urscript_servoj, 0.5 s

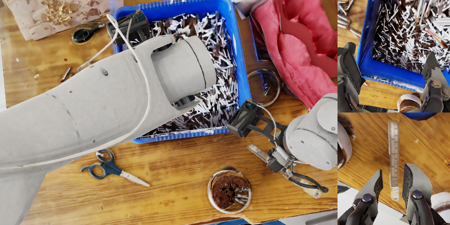R joints -7 -34 -9 -111 -13 16 66, 360 -203 58, 9 9 -99, 67 -74 0, 27. L joints -24 -89 37 -73 -92 57 -1, 524 23 155, 37 10 -92, 29 -96 1, 83. Camera 190 45 962, 31 -5 -95, -15 -99 0
servoj([-0.1148, -0.5883, -0.1584, -1.9351, -0.2214, 0.2862, 1.1596]) # right
rq_move(199) # right
servoj([-0.4266, -1.5555, 0.6398, -1.2797, -1.6118, 0.9885, -0.0113]) # left
rq_move(81) # left

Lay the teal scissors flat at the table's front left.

rq_move(198) # right
servoj([-0.4788, -1.4076, 0.6983, -1.4936, -2.0602, 0.9582, 0.3336]) # left
rq_move(76) # left
